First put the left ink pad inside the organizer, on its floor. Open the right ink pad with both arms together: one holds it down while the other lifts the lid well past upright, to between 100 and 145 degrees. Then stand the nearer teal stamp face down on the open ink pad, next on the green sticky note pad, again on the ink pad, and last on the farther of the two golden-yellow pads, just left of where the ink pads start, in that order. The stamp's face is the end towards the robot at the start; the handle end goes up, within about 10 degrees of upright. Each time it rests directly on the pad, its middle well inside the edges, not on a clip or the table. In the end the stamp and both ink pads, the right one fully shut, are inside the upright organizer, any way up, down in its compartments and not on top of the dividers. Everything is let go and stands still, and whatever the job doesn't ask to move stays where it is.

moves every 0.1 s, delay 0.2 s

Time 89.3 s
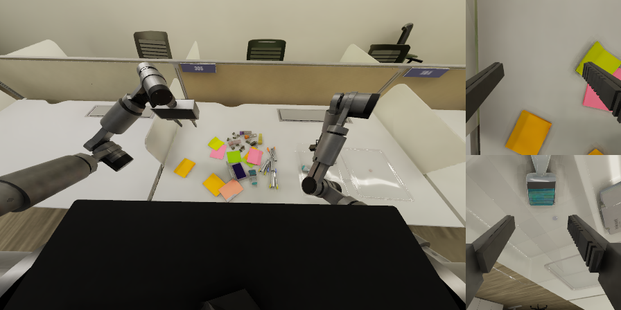C558 R601637319530593480557500582046e568607283 L443619366501594533600500497068e394583308 E500558

R499500501e499500500
R498499503502501499500e499500499
R495498506503501498500e498500499
R491497510504501497500e497500499
R488496512506501497500e496500499
R485495514508501497500e495500498
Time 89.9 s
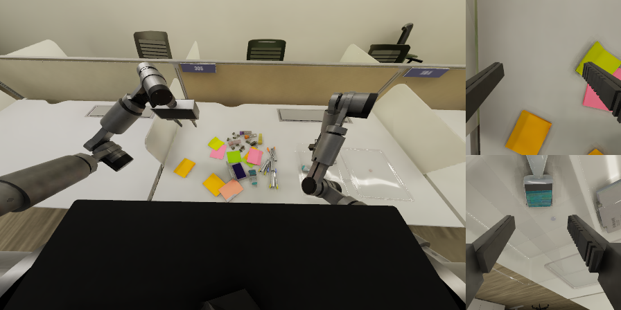C558 R600636320532593481559496581046e567607283 L443619366501594533600500497068e394583308 E500558

R481494517509501497500e494499498
R478493518510501497500e494499498
R475493519511501497500e493499498
R471492519512502497500e493499498
R467492518513502498500e493499498
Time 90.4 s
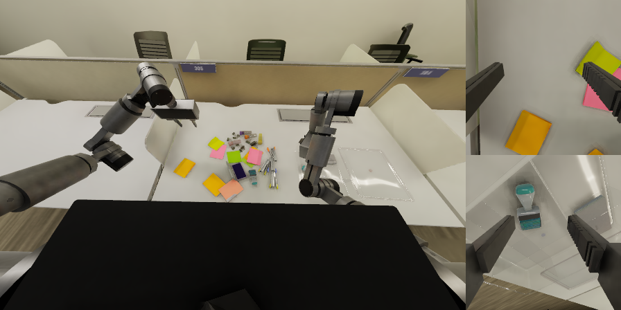C558 R591633329537593496560479577046e564607282 L443619366501594533600500497068e394583308 E500558

R464492518513501499500e492499497
R460492517513501500500e491498497
R457492514514501501500e492499497
R455492511514501502500e492499497
R452493509514501503500e492498497
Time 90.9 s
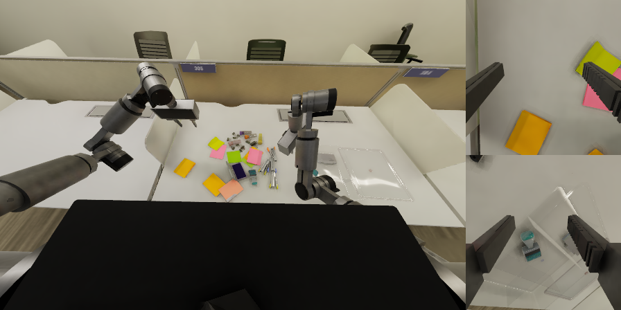C558 R572629339540590518563459566046e560607281 L443619366501594533600500497068e394583308 E500558

R450494506513501504500e492499497
R449496502512501505500e491498496
R450497499512501506500e492499496
R450498495511500507500e493499496
R451500492510500507500e493499497
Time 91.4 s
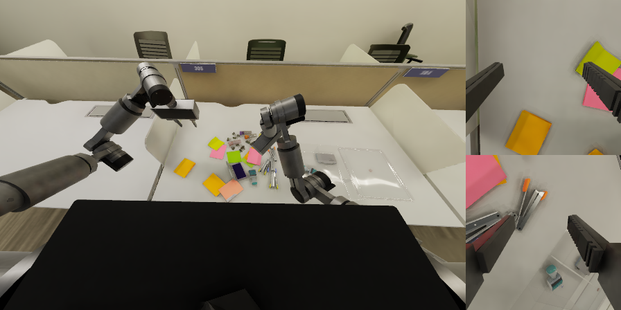C558 R545626343535585539568448552046e556607279 L443619366501594533600500497068e394583308 E500558

R452502489509501507500e493499497
R454504486508501508500e493499497
R457505484507500508500e494499497
R460506482506500508500e495499497
R463507481505500508500e494498498
